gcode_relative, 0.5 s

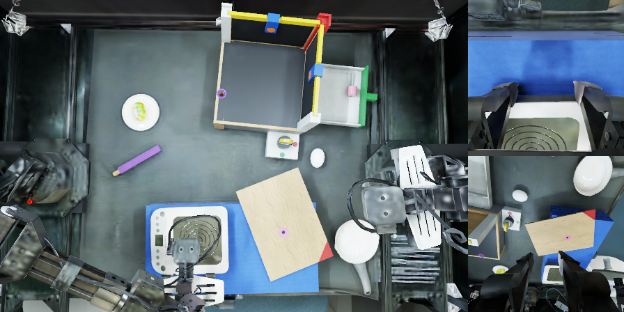R -33 -256 297, -5 31 -95, -99 -14 1, 32. L -236 87 108, 4 1 -100, -2 100 1, 63. Camera -4 5 848, 8 -2 -100, 0 -100 2

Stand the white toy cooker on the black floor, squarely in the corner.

T2 G91 G1 X17.2 Y0.9 Z0.2 A0.0 B0.0 C0.0 S64.2
